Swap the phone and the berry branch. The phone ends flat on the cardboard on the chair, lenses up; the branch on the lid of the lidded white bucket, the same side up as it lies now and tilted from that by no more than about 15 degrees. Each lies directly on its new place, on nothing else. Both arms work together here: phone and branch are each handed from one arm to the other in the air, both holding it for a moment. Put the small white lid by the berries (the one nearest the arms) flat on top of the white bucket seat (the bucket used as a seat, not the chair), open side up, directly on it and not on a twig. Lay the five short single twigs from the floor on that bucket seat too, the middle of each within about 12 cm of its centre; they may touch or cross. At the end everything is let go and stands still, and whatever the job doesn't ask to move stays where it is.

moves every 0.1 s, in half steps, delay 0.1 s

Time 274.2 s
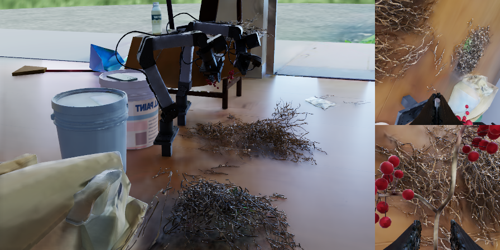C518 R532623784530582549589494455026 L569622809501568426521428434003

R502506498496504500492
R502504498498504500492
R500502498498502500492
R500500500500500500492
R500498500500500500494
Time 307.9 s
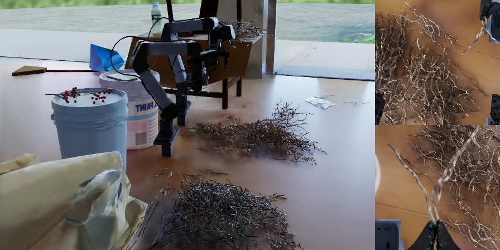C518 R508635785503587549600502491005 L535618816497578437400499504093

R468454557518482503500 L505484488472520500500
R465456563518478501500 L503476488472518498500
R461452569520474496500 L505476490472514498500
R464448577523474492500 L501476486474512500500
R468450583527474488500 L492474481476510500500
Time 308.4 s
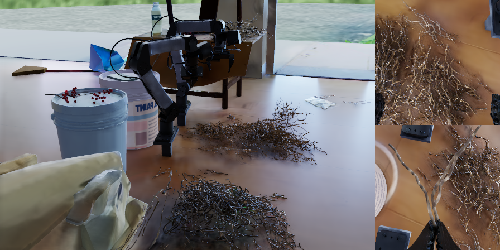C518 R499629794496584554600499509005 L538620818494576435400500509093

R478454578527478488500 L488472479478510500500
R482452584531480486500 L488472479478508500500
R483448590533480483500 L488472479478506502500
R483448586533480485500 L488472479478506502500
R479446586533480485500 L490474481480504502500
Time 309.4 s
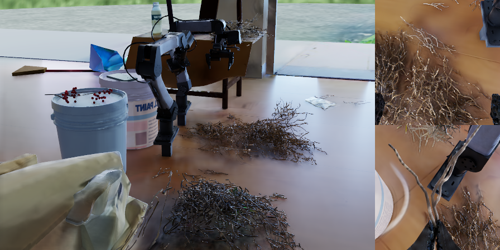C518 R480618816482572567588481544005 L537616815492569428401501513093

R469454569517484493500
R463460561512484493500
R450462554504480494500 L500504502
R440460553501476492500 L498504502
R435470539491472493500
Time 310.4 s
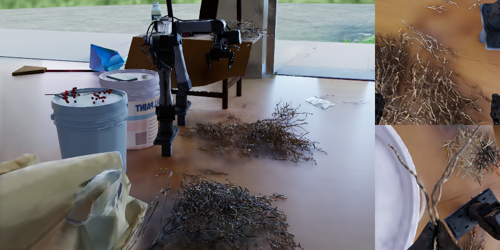C518 R453609824467583545559482578005 L537616815491569428401501512093

R446522472464464479500
R451526468462464477500
R470524476473476482500
R476528476475478482500
R482528475477478484500
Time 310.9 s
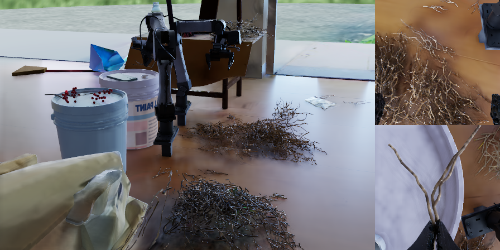C518 R445611818470592523542491590005 L537616815491569428401500512093

R476526480477476484500
R481524489481482487500
R487526493485488491500
R492526497489490493500
R490526499489490493500
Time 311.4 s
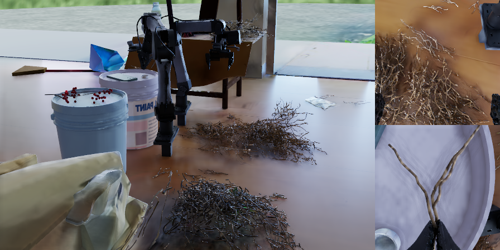C518 R442614816473595514533496594005 L537616815491569428401501512093

R488532497487490493500
R490532499487492493500
R492536501490494495500
R494540500490496495500
R494536502490496495524
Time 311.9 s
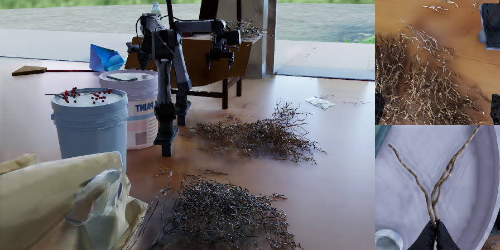C518 R442616814475596510530498595009 L537616815491569428401501512093

R492526507494496496524
R491520509496496498515
R491518511
R491520511
R491520511
R493518509
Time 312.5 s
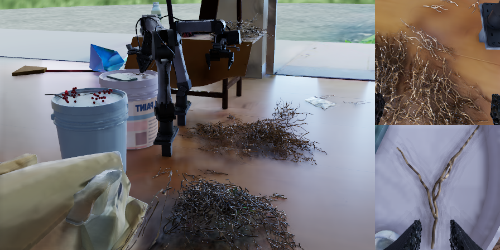C518 R441618814475597508529500596028 L537616816491569428401501512093

R495516508
R496508506
R496502504
hold
hold
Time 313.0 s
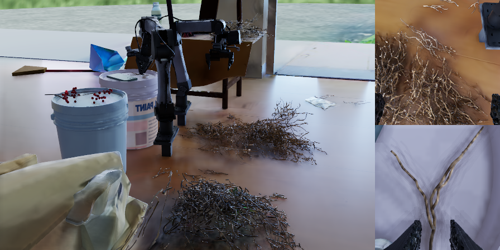C518 R441619815475597507528501596028 L537616816491569428401501512093

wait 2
R500486502506502502500
R498472504512502503500
R490440499525506508500
R481410493539510513500
R472392476548518518500
R467388460550528524500
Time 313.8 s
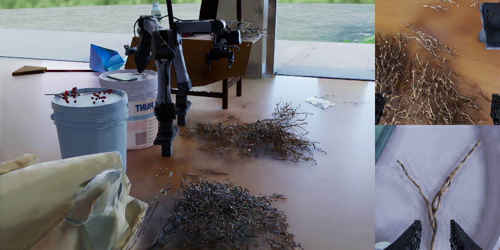C518 R437611812472594520530489595028 L537616816491569428401501512093

R464412447542538529517
R466442444531544534517
R470474448519550537525
R473486458515552541517
R483482481513544533509
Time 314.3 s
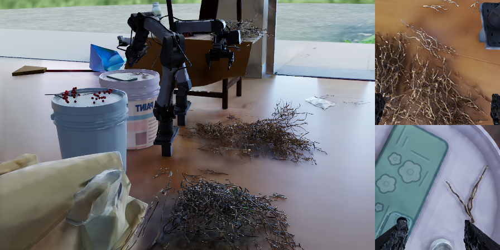C518 R430606798464586536544482588061 L537616816491569428401501512093

R485482489511542535517
R485484493509540535517
R485492483507536536509
R491482493508530531500
R494476500510528531517
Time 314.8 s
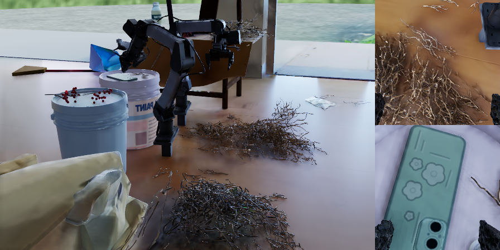C518 R427609791459581542561489579081 L537616816491569428401501512093

R494480504508524527517
R492484501506520526509
R492482501506520526500
R492482501508518525500
R494482498508518525500
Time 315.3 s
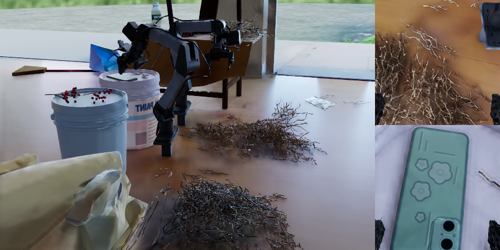C518 R426611789456578544567495574094 L537616816491569428401501512093

R496480500508518525500
R496476504508516521500
R497474510507514517500
R497472512509512515500
R497474512509510513500
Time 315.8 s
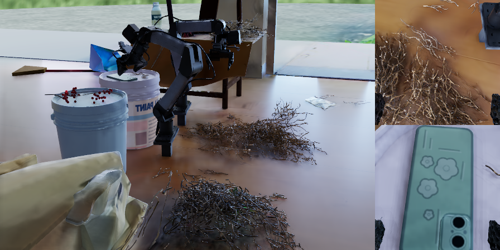C518 R426612787455577546570498571094 L537616816491569428401501512093

R497474512509508513500
R499476512509508513500
R501478510507506512500
R501484508505504508500
R500492506
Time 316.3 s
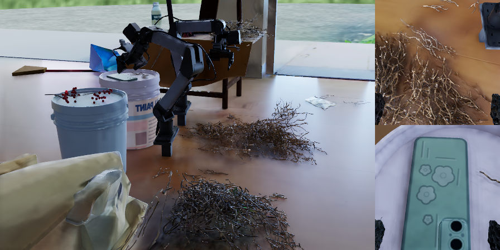C518 R426609788452573550572500570094 L537616816491569428401501512093

R500496504
hold
hold
hold
hold
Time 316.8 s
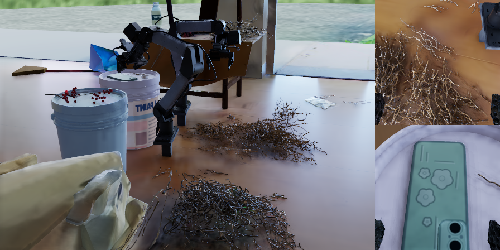C518 R426609789452572550572500569094 L537616816491569428401501512093

hold
hold
R492522505500502500500
R487546511500504500500
R487554511
R492546507
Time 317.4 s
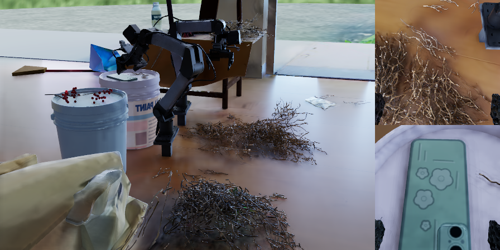C518 R425616790455574550573499568094 L537616816491569428401501512093

R494522504504502504500
R496516502504502506500
R498514502
R498514500
R498512500
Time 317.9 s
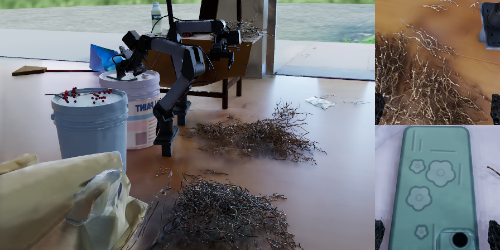C518 R424618791454572551574499568094 L537616816491569428401501512093

R498514498
R500514498
R502516498
R500512498
R500510498
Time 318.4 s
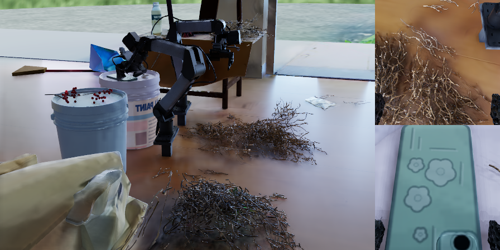C518 R424620791453572552574500567094 L537616816491569428401501512093

R500508498
R502508498
R502508498500500498460
R502508498500500498460
R502508498500500498460
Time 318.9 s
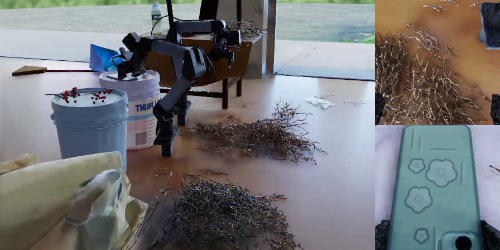C518 R424620791453571552574500567078 L537616816491569428401501512093

R502508498498500498460
R502508498498500498460
R502508498
R502508498
R502508498
R502508498
R502494498
R502480498
R502460498
R504440496
R504428496
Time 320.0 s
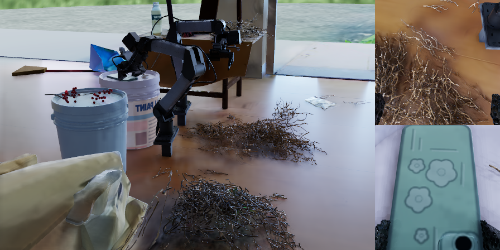C518 R424619791455573551574499567078 L537616816491569428401501512093

R502422498
R498430500507500508490
R494440504507500510490
R492452505509500509490
R492454505509498511490
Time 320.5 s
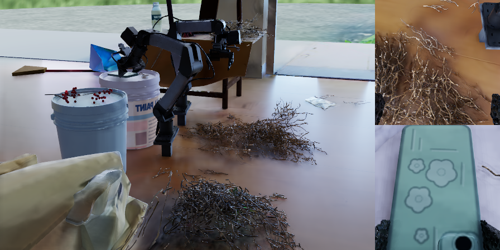C518 R425616790458577549574498567078 L537616816491569428401501512093

R490450507509500513490
R488448507509500513490
R490452507509500513490
R492468507507500510490
R494486504504500506490
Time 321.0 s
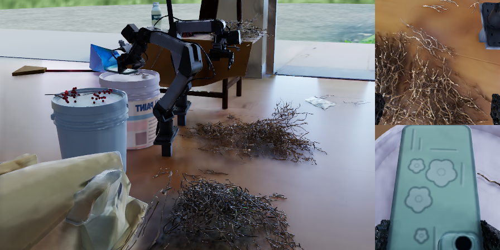C518 R425610790455574551574499567078 L537616816491569428401501512093

R496492504
R496492504
R496492504
R496492504
R496494504
R498494502
R498496502
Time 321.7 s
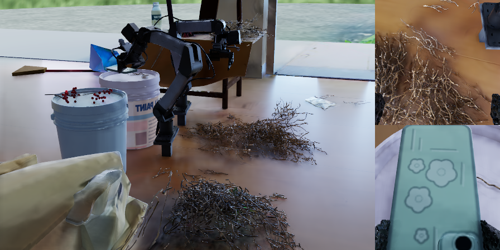C518 R424609791454572551574500567078 L537616816491569428401501512093

hold
hold
hold
hold
R523490516498504498490
R545478535496510496490
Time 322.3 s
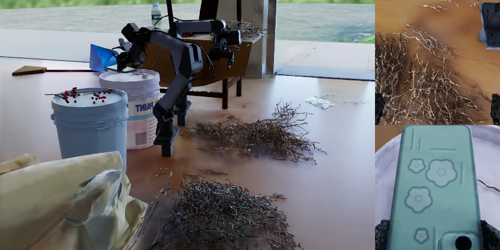C518 R424609791454572552575500566078 L537616816491569428401501512093

R562468545494514496490
R544480527492504495490
R543502515485498493490
R549516510481498491490
R564512517479502494490
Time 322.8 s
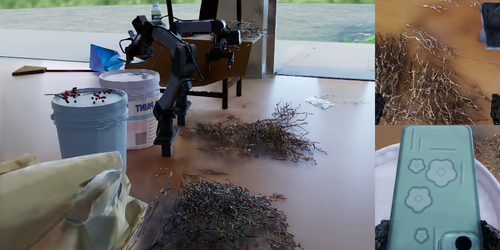C518 R440601804464570562586498552078 L537616816491569428401501512093

R545508509484498495490
R542510501482496497490
R546518496482496499490
R562520501480502500490
R546520496482498501490
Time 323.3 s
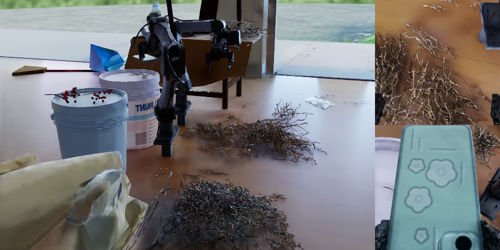C518 R455600809474572564591496541078 L537616816491569428401501512093

R539522491482494503490
R543524487482496505490
R557526488485502507490
R537524487485498507490
R533528483487496509490
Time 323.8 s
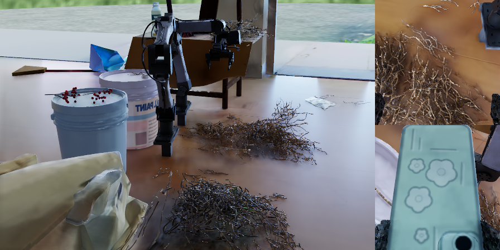C518 R472602810485575565595494529078 L537616816491569428401501512093

R535532479487496511490
R550536478487502513490
R533538479487498515490
R524546478487496517490
R526554476487498519490
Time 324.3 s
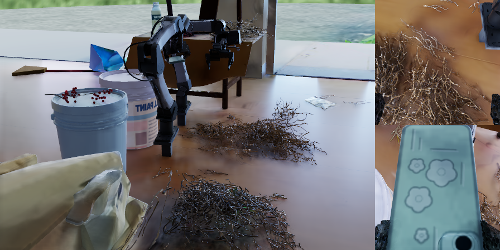C518 R487603808496575566598489518078 L537616816491569428401501512093

R540560473488502521490
R522554478490498523490
R519556481492496525490
R521558482494496525490
R535562479496502526490
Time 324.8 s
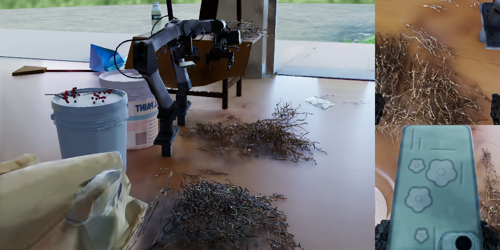C518 R501610803504577563599489507078 L537616816491569428401501512093

R521554486498498526490
R521550490502496524490
R525548492508496523490
R539552487510502523490
R526548494510500523490
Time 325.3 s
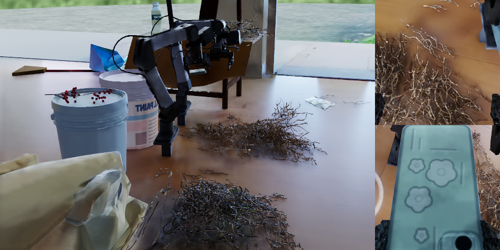C518 R513617797508579561600490499078 L537616816491569428401501512093

R524544494512498523490
R527542492516498521490
R535546485518502523490
R523544490516500523490
R514538501518498523490
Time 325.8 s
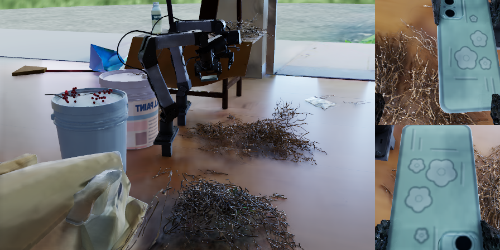C518 R527623791514579560599489491078 L537616816491569428401501512093

R505532510520498523490
R501532512522498522490
R497532512520498525490
R491528513520498525490
R487526515520498525490
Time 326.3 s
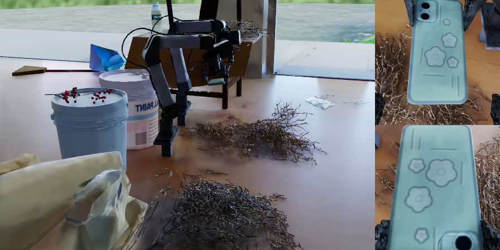C518 R534626789518577562598488487078 L537616816491569428401501512093

R483524515520498525490
R481526515518496527490
R481526515518496527490
R481526513518498527490
R475522516518496527490
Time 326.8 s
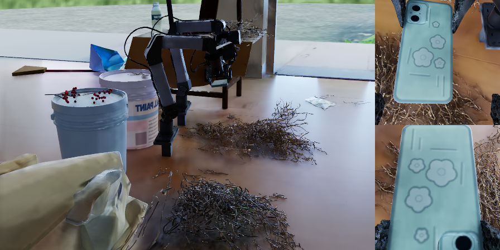C518 R537627788519576562598487485078 L537616816491569428401501512093

R469520516518496527490
R465522519518494529490
R463520519518494527490
R463520519518494529490
R463522519516494529490
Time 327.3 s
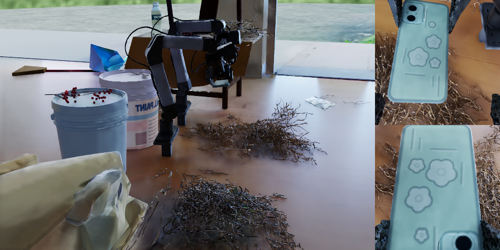C518 R538628789518575563598489485078 L537616816491569428401501512093

R465516517516494525490
R467508515514494521490
R473498512511496515490
R481494510509496509490
R488496507504498506490
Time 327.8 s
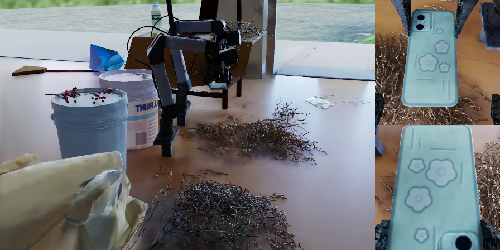C518 R535630790511573568599498486078 L537616816491569428401501512093

R494498502
hold
hold
hold
hold
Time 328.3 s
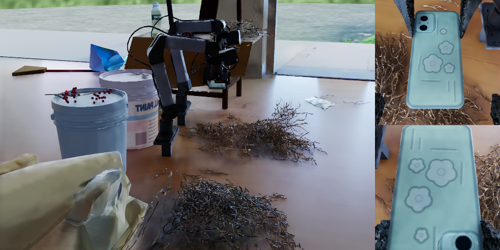C518 R534630790509572569599500487078 L537616816491569428401501512093

L501522486
L500542474
L500540476500500502500
L504536472
L510532473498498496500
L506536471
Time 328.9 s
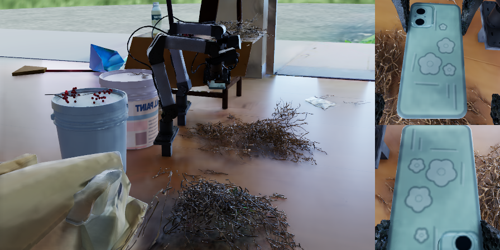C518 R534630790509572569599500487078 L536624812489569428401497512093

L506526477
L509520481498500494500
L507516483497500492500
L503518486498500494500
L501512486
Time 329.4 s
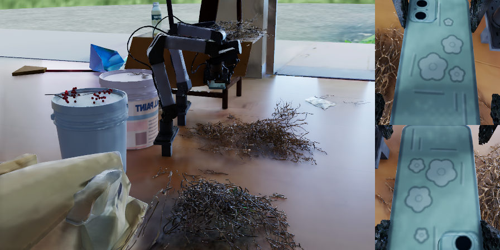C518 R534630790509572569599500487078 L536629810489568428401496511093

L501510488500502494500
L501510486
L501512488
L501512490
L501512490
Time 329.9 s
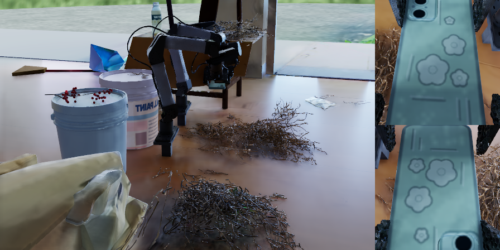C518 R534630790509572568599500487078 L536631808489568427401496511093

L499508492
L499506492
L500502494
L500502494
L500502496500500496460
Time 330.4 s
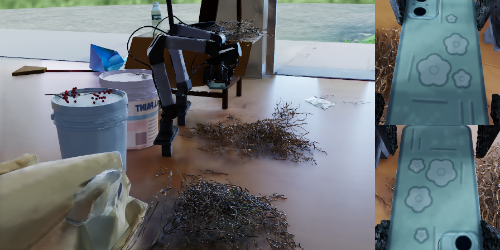C518 R534630790509573568599500486078 L536632808489568427401497511086

L500502496500500496460
L500500496500500496460
L500500496500502498460
L500500498500502498460
hold
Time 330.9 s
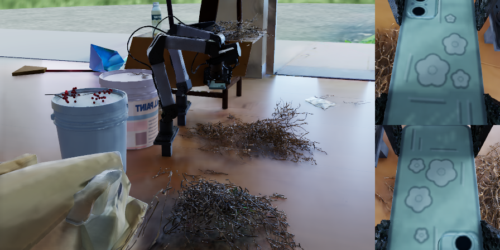C518 R534630790510573568599499487078 L536632808490568427401497511079

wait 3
R500498502502500500517
R500498502502500500517
R500498502502500500516
L502496498
L502494498
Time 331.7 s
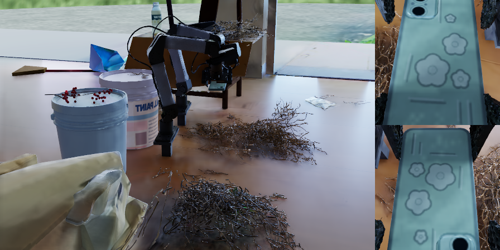C518 R534630791509572569599500487094 L536633808490570429401498512079

L502494498
L502494498
L500494498
L500494498
L500494498
L500494498
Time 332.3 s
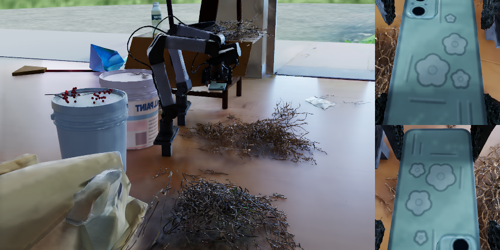C518 R534630791509572569599500487094 L536633807490569428401499512079

L500496498
hold
hold
R499476492
R499452482
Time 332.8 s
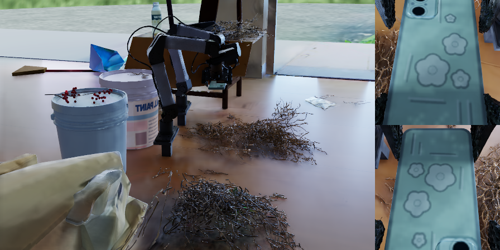C518 R534628790510572569599498487094 L536632807490568427401498512079

R498450468498508502500 L512490527502486498490
R491468459494516506500 L522478552502472498490
R481496463495516512500 L520474557502468498490
R481504461493518513500 L513464563502466496490
R485506455491524511500 L507458568504462496490
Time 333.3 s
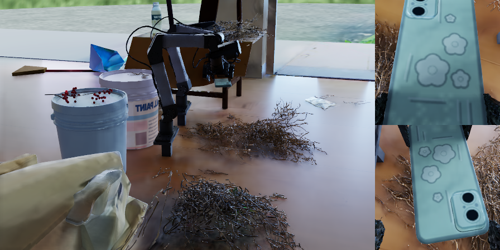C518 R535622785516572568598499478094 L542629816505567426400502495079

R487508459491522509500 L504466558504468500490
R487516457491526511500 L505460560506464500490
R484524453489528513500 L507454562506460498490
R485528459489524515500 L506458554506466498490
R485534457489526515500 L506452558508462495490
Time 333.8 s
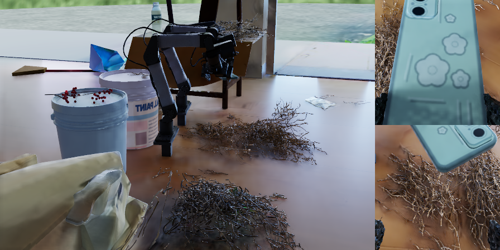C518 R535621778524573563594499465094 L545622827523566429404503472079

R484538453489528517500 L507450564508458497490
R485536457489526515500 L504462556508464497490
R489534455489526513495 L505454560508460495490
R489538455489528513495 L503452562508458497490
R489536459489524513492 L502458554508462497490
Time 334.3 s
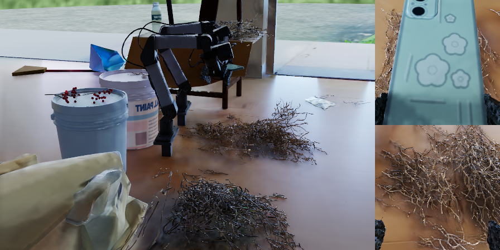C518 R535624773528576559588503454089 L548615836539565435412505453078

R491540457489526513492 L502452556508460495490
R494540452489528513492 L499448560508458495490
R495540456489526511492 L500454554508462497490
R496540454489526509492 L500448556508460495490
R498542452487528509492 L498446558506456496490
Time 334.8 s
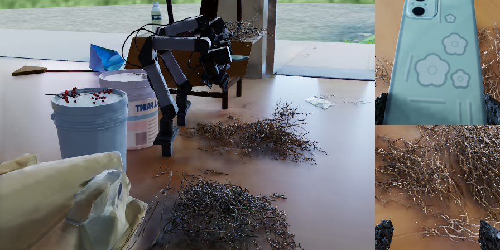C518 R534629766531580552580508441073 L550605847555564446426507433078

R501538456489524509492 L498454554506460496490
R502540452487524509492 L500446558506458494490
R502542448487526509492 L499442562504456494490
R500544452489524509492 L500448558506460494490
R500546452489526511492 L501446562506458494490
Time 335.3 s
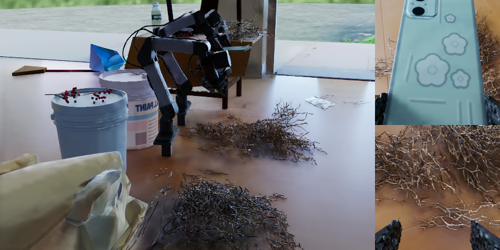C518 R534634760533583545571509430059 L552595857570560460445509417078

R500544450489528511492 L501448566504456496490
R500542452489524509492 L503452564504458496490
R500544448489526511492 L503452570504456496490
R500546446487528511492 L502454576502454496490
R498544452489524511492 L502458572504458498490
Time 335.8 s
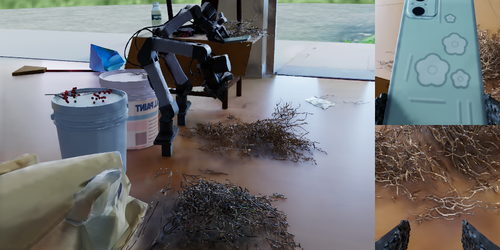C518 R535638753536585539561510422045 L552587867578556474463509408078

R498548448489526513492 L496454577506456496490
R500550444489528513492 L492454581506452496490
R498550448489526513492 L490460575506456498490
R498552446489526513492 L486460579508454497490
R496554442489528513495 L482460584508452497490
